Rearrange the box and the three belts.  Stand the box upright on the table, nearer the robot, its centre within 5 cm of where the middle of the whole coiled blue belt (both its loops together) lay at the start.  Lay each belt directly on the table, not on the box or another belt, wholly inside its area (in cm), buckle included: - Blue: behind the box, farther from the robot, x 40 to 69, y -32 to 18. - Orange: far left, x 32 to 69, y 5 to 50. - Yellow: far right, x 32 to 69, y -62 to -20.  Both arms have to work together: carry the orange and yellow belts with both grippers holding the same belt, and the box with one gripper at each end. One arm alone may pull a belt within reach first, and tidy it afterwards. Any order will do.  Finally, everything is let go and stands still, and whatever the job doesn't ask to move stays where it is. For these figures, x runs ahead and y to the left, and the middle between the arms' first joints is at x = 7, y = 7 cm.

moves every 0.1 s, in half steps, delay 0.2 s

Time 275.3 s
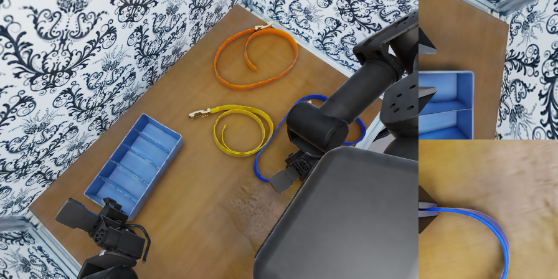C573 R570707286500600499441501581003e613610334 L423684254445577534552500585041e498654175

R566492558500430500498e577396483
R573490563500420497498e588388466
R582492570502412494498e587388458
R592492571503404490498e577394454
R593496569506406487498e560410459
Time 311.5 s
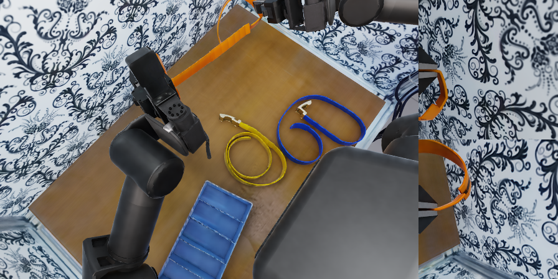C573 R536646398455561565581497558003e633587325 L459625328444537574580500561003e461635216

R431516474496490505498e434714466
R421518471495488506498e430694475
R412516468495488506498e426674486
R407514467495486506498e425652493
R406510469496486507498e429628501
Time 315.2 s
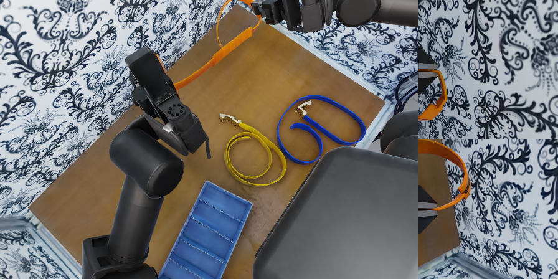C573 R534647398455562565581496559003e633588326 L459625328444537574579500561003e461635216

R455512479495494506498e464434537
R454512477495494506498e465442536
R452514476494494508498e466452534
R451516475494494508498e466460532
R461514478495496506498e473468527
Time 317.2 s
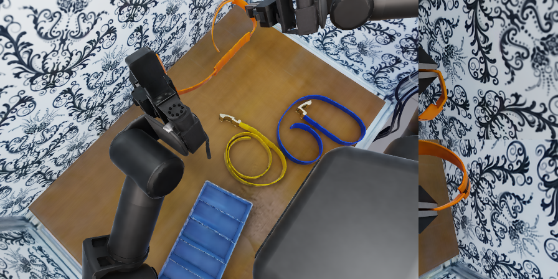C573 R529648395452562563579499561003e628578331 L459625328444537574579500561003e461635216

R432502444498484499498 L434484466508478506498
R417502434498482499498 L425486459508476506498
R408500426500480500498 L415494455506474508498
R408500426500478500498 L415502455506472508498
R409500428500478500498 L417518452506472505498e513522469
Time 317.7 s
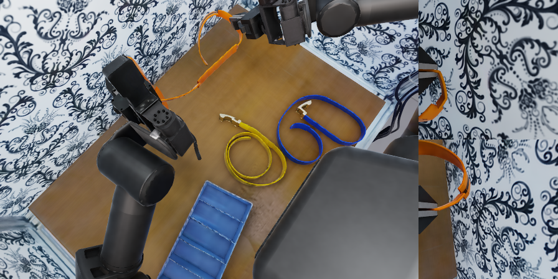C573 R516649384447563557573500569003e623581335 L444622321431531565569500573003e459635211

R409498428500480500498 L420528449503470503498e521526471
R410500423500478500498 L426546442497468495498
R412502422498478499498 L430550437495466491498
R416506423500478497498 L437552429491464482498
R416506423498476499498 L444554423489462473498e542528506
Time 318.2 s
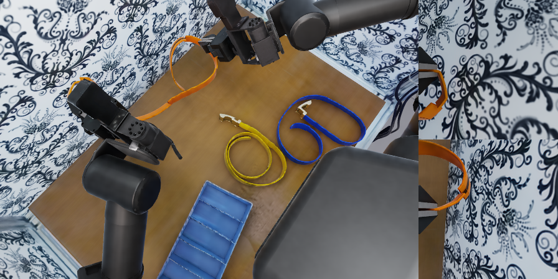C573 R496651367438563547560500580003e611587342 L426626310416527548550500587003e461639205

R420508421498476499498 L451550421490464465498e588544534
R424510419500476497498 L458552419492464462498
R427514416500478497498 L458556416497468466498
R430516416500478497498 L461556418499474470498
R432518413501478496498 L460554423497484479498
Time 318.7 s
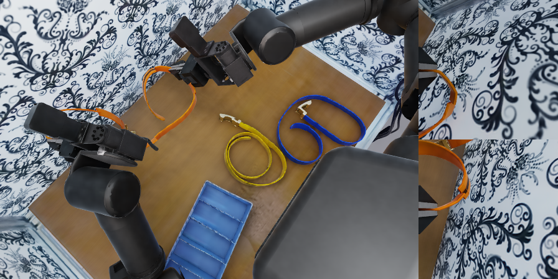C573 R475653346432565532542500591003e594594347 L412637291414548517520501598003e476646210

R432520413501480496498 L465552429498490483498
R432522410498480496498 L464552431499494489498
R433524411499480494498 L464556431499498492498
R437532414499480494498 L464564431499502492498
R439538413499480494498 L465572429499504492498e484508419
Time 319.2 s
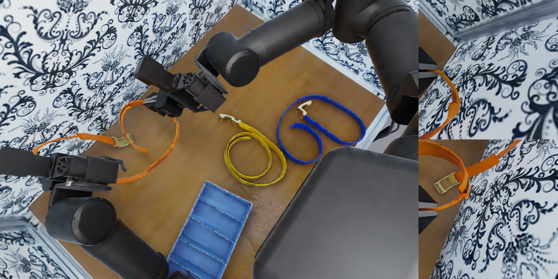C573 R458658324429568518525500597003e573600346 L402650273422563505506500600003e482650208

R447552420501480493498 L468584429498506490498e483504413
R452562424501480493498 L471594432495508488498
R463574435501482493498 L477602437496508486498
R469582440499482492498 L479604441497510485498
R476594451500484490498 L483608445494510485498
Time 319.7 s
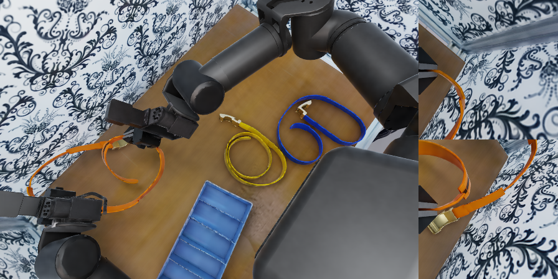C573 R442670301430571504506500600003e551606339 L392670256429569509512499599003e478651188

R479602457502486488498 L484608448495510488498
R490602468502490488498 L491598461496508489498
R494596479502492491498 L497588472495506491498
R499576492501496493498 L501564486498506493498
R502556494501498493498 L505548488498504496498
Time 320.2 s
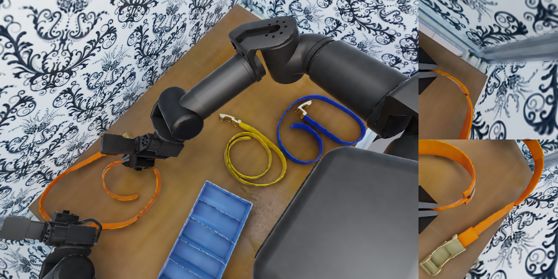C573 R436692289436576496493500600003e539613329 L388694245437576513520499598003e477649177

R501542496 L502538491498502496498
R499540494503498497498 L504538493
R503528497 L501522496
R503510500 L503510497
L504506498
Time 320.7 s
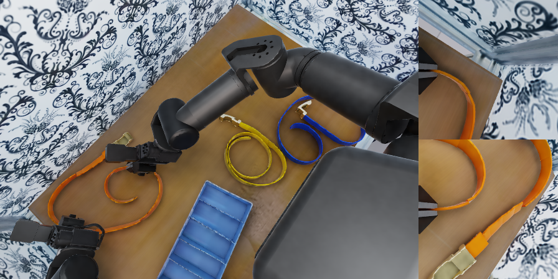C573 R435704288438579495491500600003e536617323 L387704243440578514522499597003e476649175

L504504501
L504504501
L506506499
L504504498
L503504500
L503504500
L503504500
L503504500
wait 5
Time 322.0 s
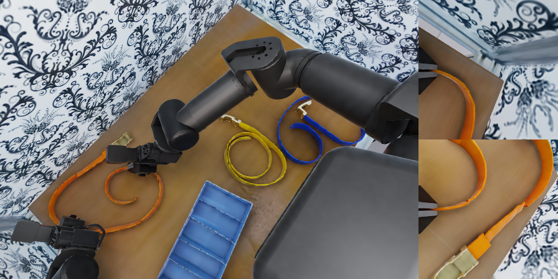C573 R435705288439579495491499600003e535618322 L387705242440579514522500597003e476649175

hold
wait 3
Re516524493
Re530548483
R502502494e536562472
R501502496e535564464
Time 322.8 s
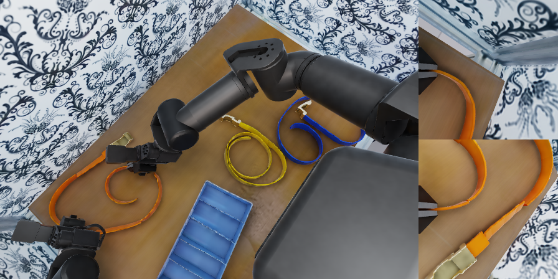C573 R435705288439579496490497599003e537620321 L388705242440579514522500597003e476649175

R504506501e536566457
R512512505e536568447
R514514514e537568440
R511512522501504496498e535566433
R512510523501506496498e530556436
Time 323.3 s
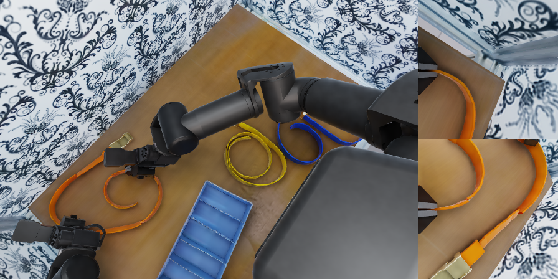C573 R434704285438578493488499599003e543632314 L388705242440579514523500597003e476649175

R512512526501506496498
R512512523501506496498
R508508522e510520475
R508508522e510518475
R509508518
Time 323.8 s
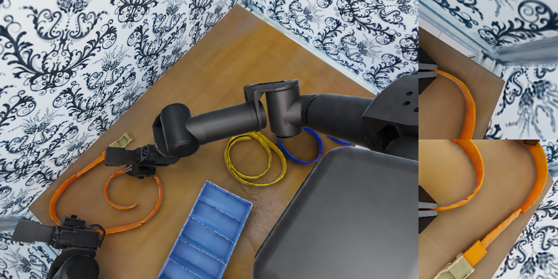C573 R434704285438578493489501599003e546638308 L388705242440579514523500597003e476649175

R509508520
R503504518
R500502516
R501502511
R502500507
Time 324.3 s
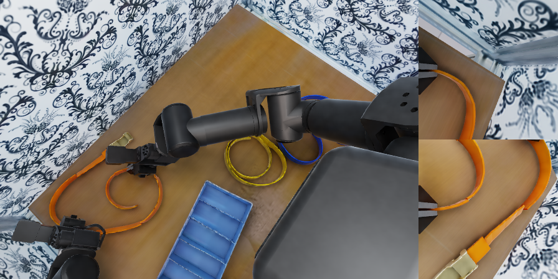C573 R435705286439579494490501600003e546640306 L388705242440579514523500597003e476649175

R502500504
hold
hold
hold
hold
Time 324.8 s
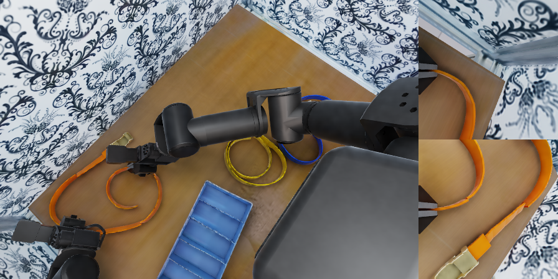C573 R436705288439579495491499600003e547640305 L388705242440579514523500597003e476649175

R500498500500500500532 L500496500500502500532
R500496500500500500532 L500494500500502500532
R499474502500500500525 L498468499500500500525
R499452502500500500508 L498444499500500500508
R520428517499506502500e520492532 L519422518502506504505
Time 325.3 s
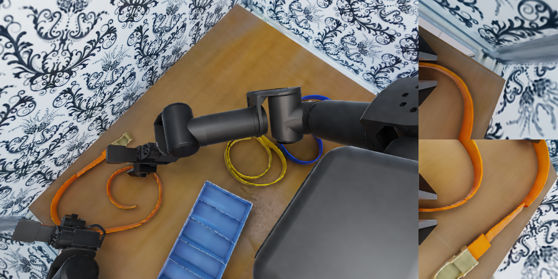C573 R436704287439579495490499600028e548640306 L388704242441579514523500597029e476649175

R546420533502510501500e541498539 L546412535502514507500
R575440554503514500500 L579434555502522507506
R592462552500518500500 L594456562503524505505
R605484558500520500500 L609476569503528503506
R605488556500520500500 L610480568502528504500
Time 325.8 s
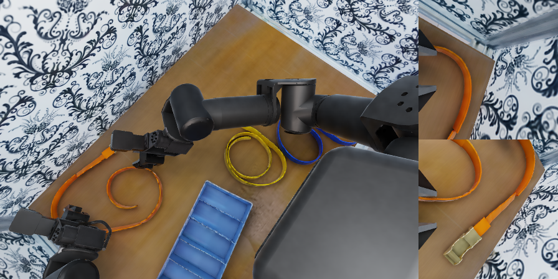C573 R444690292439579499497499600033e554640311 L396689248439577519531501595037e478649174

R609492557498520499505 L613484565500530503500
R607492555498520499505e605494517 L614488563502532501500
R609494559500520497505e607484518 L614490560501532498500
R606494560501520498500 L616492560500532497500
R608494558501522498500 L615492562498534499500
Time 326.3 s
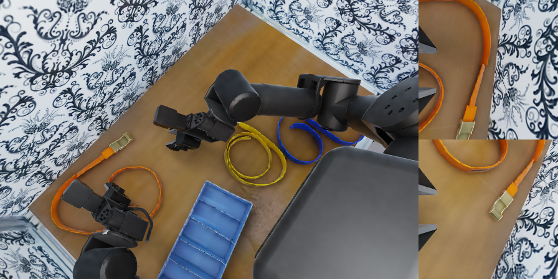C573 R473686308441580510516500599037e582643314 L427684266446576537557500582043e485652173

R609494557500522497500 L616492560498534499500
R611496551500522497500 L614492560498534499500
R614498548501522498500 L614492560498534499500
R619504531500522497500 L614492560498534499500
R624508520498524496500 L615492559498534499500
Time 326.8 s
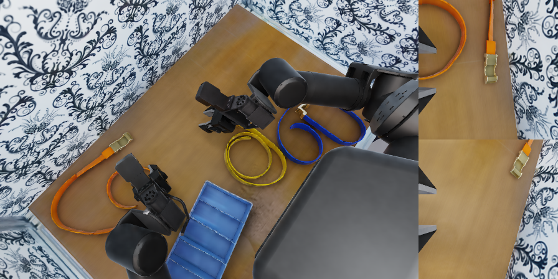C573 R499684322444580521534499594038e609635314 L456683281460578549578500562043e488653178

R624518494498526496500 L615496556497534497500e483498546
R623526474500526497500 L616500552497534497500e479496547
R617534449497526497500 L615506543494534501500
R609536437497526497500 L621512536493536499500
R585530441494520498500 L622526518491536498500e491496539
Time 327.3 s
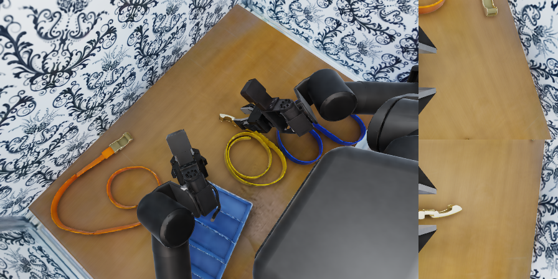C573 R525685325449580533552498585038e633621305 L482682293476579556592500539043e487654188

R566524451494514498500 L615536502490532497500e484494528
R533512478498508499500 L589538490490526500500
R513506487 L569530489492520501500
L535516495496510502500
L511504499e486496504
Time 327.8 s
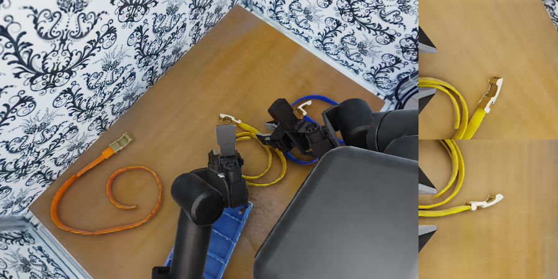C573 R543691315456581539565499576038e645611289 L512690297494584554599500511043e487653197

Le483496502
L496502499
L496502499
L496502499
hold
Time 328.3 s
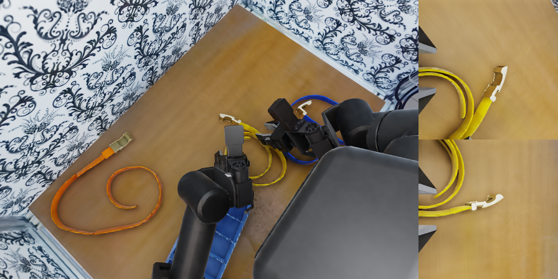C573 R543691315456581539565499576038e646611288 L515691296496585553600500508043e486653198

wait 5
R511512493 L504512501
R520524488 L507522504
R516546493 L506544505
R504560501 L504558508e480494502
R494552508 L501554506e479494503
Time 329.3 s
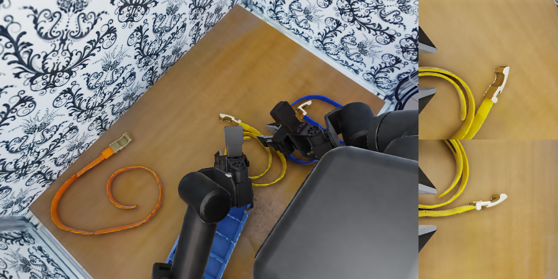C573 R545694313456581539565499576038e646611287 L516694297496584553600500508043e485653198

R491538508 L499540504
R491530508502500501462 L499530504500500500460
R492528506502500501461 L499530504500500500460
R495516503500500500473 L500518503499500502469
R497506503500500500492 L500506500499502502488
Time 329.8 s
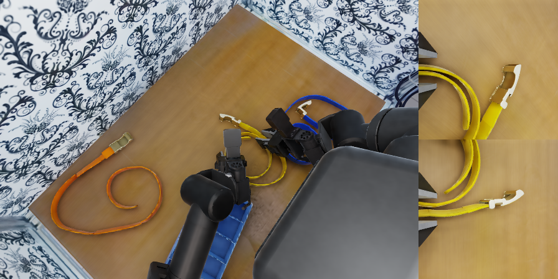C573 R545704314456581539565499576028e643617286 L516704299496585553600500508032e483652198

R500502503500498500495 L500504497500500500493
R500502503500498500495 L500504497500500500494
R500502503500500500495 L500504497500500500494
L500504497
R498476509 L495478503
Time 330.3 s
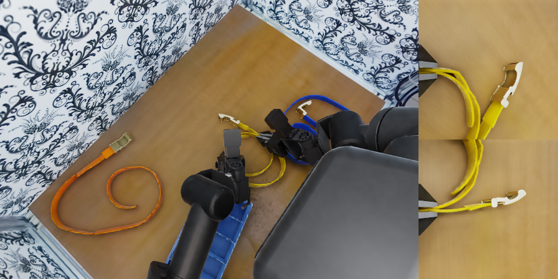C573 R544706314455581538565500576006e643617286 L516706299496584554600500508007e483652199

R493450515 L492452509
R483410527 L483410527504500501494
R476388535505500504495 L477386538507500501494e484486544
R457396561508502506495 L456394565512502502494e464474559
R445416579509502508495 L441416586514504501495
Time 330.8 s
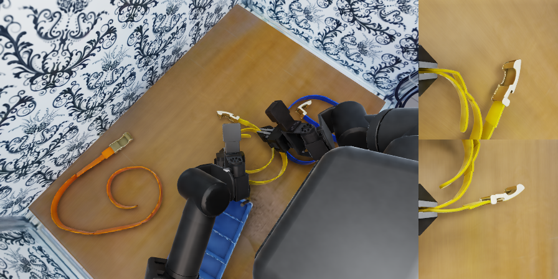C573 R543695317456581538566500575006e643615289 L514695301496585553600500507007e482651202

R429448602512502510495 L427448601514502501495
R425472609512502510495 L422472607514502501495
R424488611511504509495 L418490609515502504495
R422492610509504508495 L418494609515502504495
R424514604509504508495 L423516602513502503495e466450550
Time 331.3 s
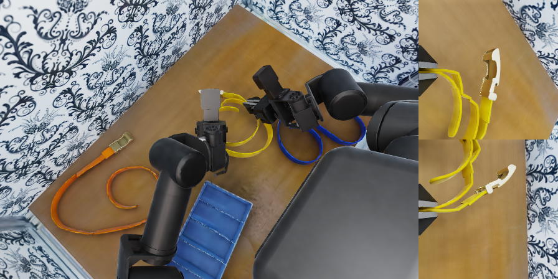C573 R529681337452576544568500574006e636621300 L500681323499578562600499503006e472642216

R428532599508504509495 L424534598513502503495e480454549
R451568569505504507495 L444568568509502505495
R467586546 L463590542505500504495
R483582520 L482586516
R490560512 L488564508
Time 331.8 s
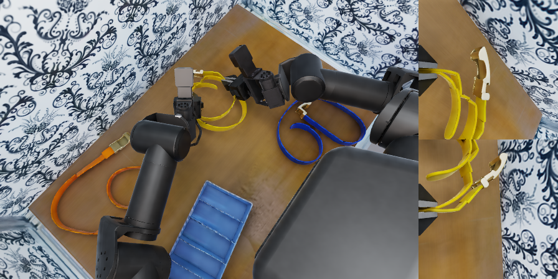C573 R513690358449570550570499572006e621632308 L485690345500571571600499500006e467633227

R493542512 L492544506
R495538509 L493540505
R496520507 L497524503
R499506504 L492510501
L496504499e504506495
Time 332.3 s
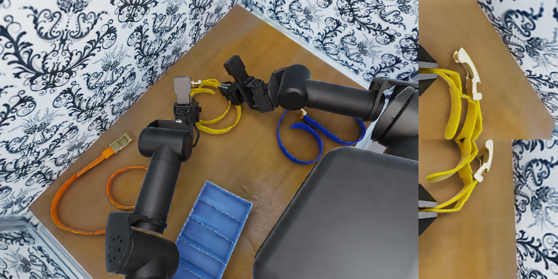C573 R511704361449570550570500571006e615637307 L483703348501571571600498501007e471633231

L497504497e507510495
L497504497e508510494
hold
Le505508494
Le505508494
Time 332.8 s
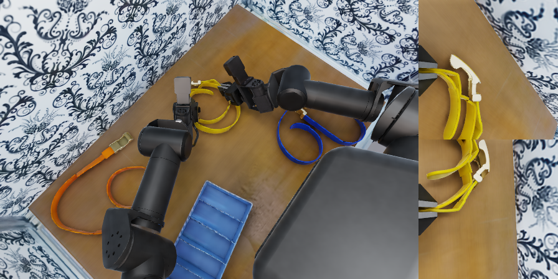C573 R511704361449570550570500571006e615637307 L482704348500571571600500501006e470631232

L500500497502500501519
L498498499502500501519
L501472496500500500515
L505442497
L487414479504490498500
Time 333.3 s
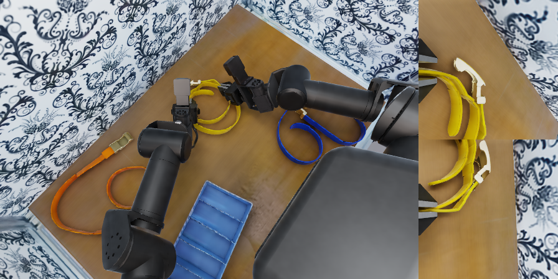C573 R511704361449570550570500571006e615637307 L482704347499572570600501501021e469632231

L470404457506480499500
R515496520502498501495 L451420434507470498506
R531494538 L444436420508462499506
R554494566503496500495 L435454410506456499507
R562496575500494500495 L439458411507456498505
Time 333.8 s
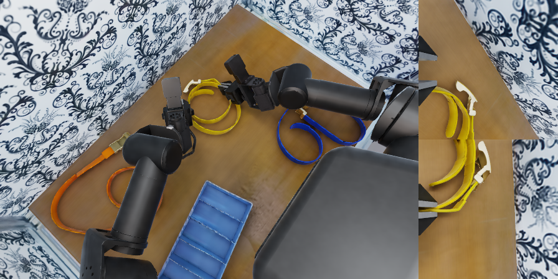C573 R512704362448570549569500572006e616636307 L475688338488570570599501515025e461632220

R570498584501494498495 L433462411507454498507
R570500581501494498495 L433464408506454499505
R572502583501494498495 L433464408507454501506
R570502584501494498495 L432464410507454501500e526526434
R569502583503494497495 L432466410504454501507e531526440
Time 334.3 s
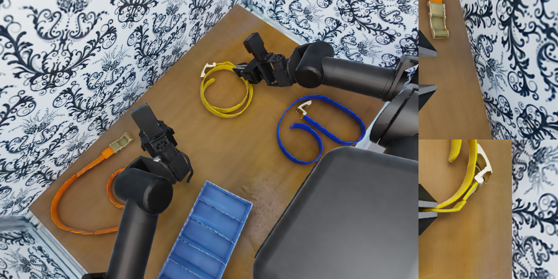C573 R525703379445569546564501576006e622627314 L456679314459568561584501555035e459639199

R569500583503494497495 L432464410504454501505
R565498585503494500495 L445470428504462501505
R566500586503496500495 L458476444504472501500
R558506571500496500495 L480486473503486500500
R547506560 L495492493e518512497
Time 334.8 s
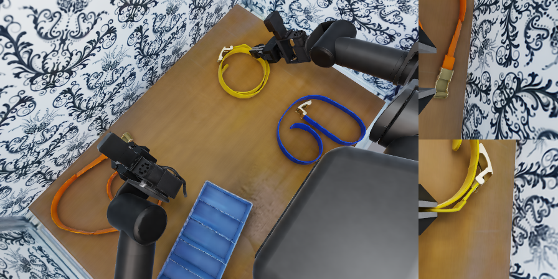C573 R542703399442570542559500581006e622621320 L438671292436565542556501583043e464643185

R524504533 L503494503e519512503
R508502512 L503494503
L500492503
L502492504
L502494504
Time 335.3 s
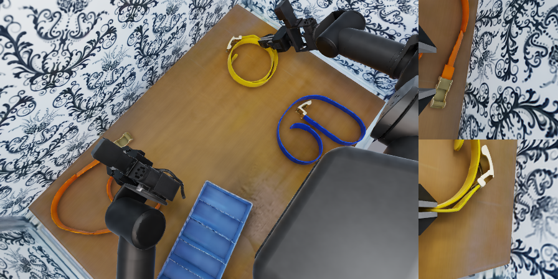C573 R551704411441570541557500582006e619620323 L436670288434565538550501586045e466645183

L500496503
hold
hold
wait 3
R501500498500498500529
R501498498500498500529
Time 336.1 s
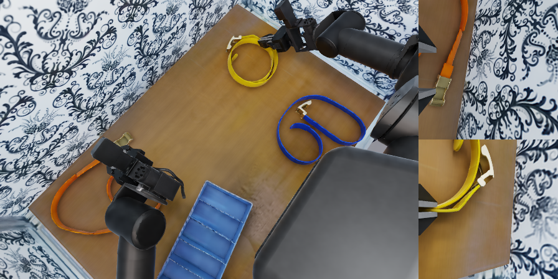C573 R551704411441570541557500582006e619620323 L436670288434565539551500586045e466645184

R500472500501500498523
R500448500501500498507
R515428476
R530428445500502500500
R547460409500502497506
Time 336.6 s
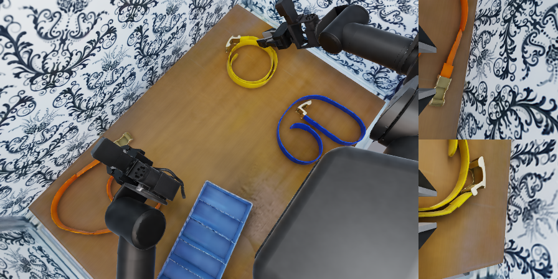C573 R551697410441569542557500582032e623616322 L436670288434565539551500586045e466645184

R555488390498502496506
R560506381495502496508
R559504385497504497505
R556500385498504499507
R556500385498504499505
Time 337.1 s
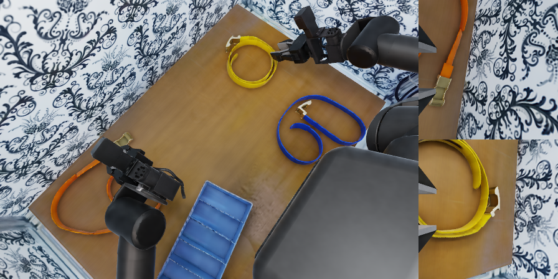C573 R561690387443570543559499580040e640604309 L436670288434565539551500586045e466645184

R553498388498504499506
R555500387498504499500
R553500388500504500506
R556500388498506499505
R556502385497506497506
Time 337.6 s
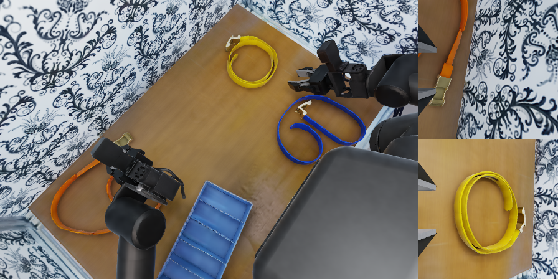C573 R574690359444570545562499578048e651598284 L436670288434565539551500586045e466645184

R556502385e502456398
R561506389e495458402
R565508393
R557510415
R546510435
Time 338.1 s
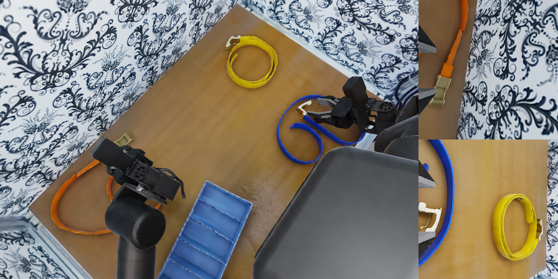C573 R588690332446570546564499577053e652588260 L436670288434565539551500586045e466645184

R524504468
R510502488
hold
hold
R494524501
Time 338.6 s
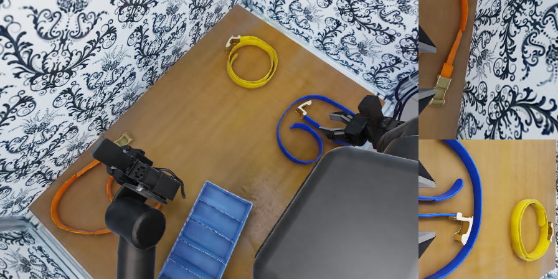C573 R595691322447571546565499576054e651584252 L436670288434565539551500586045e466645184

R489548504
R484558507
R482554509
R486546507500502500460
R488540505500502500460
R492522504500500500460
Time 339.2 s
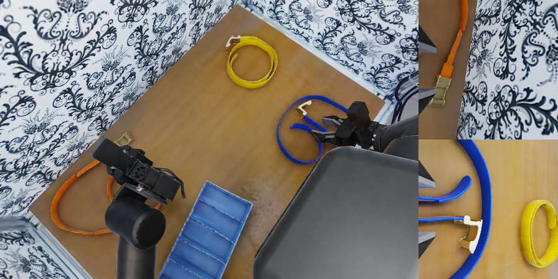C573 R593702323447571546565499576049e650593254 L436670288434565539551500586045e466645184

R497508503500500500475
R500502503500500500488
R500502503500500500495
R500502503500500500495
R499502502500500500495
